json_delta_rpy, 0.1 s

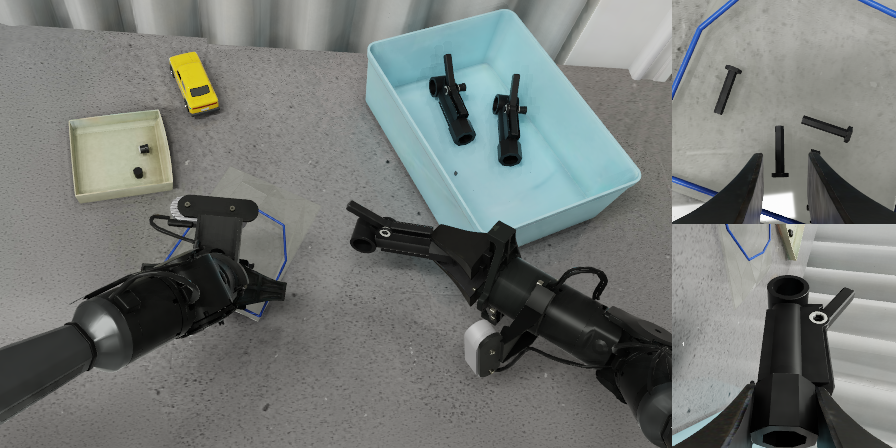R 323 -194 120, 68 68 -27, 15 24 96, 30. L 329 51 19, 47 -5 -88, -10 -99 0, 21. Camera 0 -3 714, 50 -10 -86, -2 -99 11

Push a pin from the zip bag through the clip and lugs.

{"right": {"rotation": {"roll": 0.1, "pitch": -0.2, "yaw": -0.1}, "grip": 0.00}}
